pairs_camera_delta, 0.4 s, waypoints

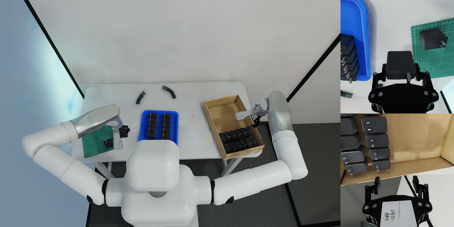R 478 35 1217, -2 34 94, -23 -92 33, 68. L -285 109 1209, -3 39 92, -99 11 -8, 56. Camera 1218, 0 -53 -85

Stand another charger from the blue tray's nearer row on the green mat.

R: grip=+1 | L: position x=-87 y=-8 z=+8 rotation rx=-0.1 ry=-3.9 rz=-7.3 grip=-14
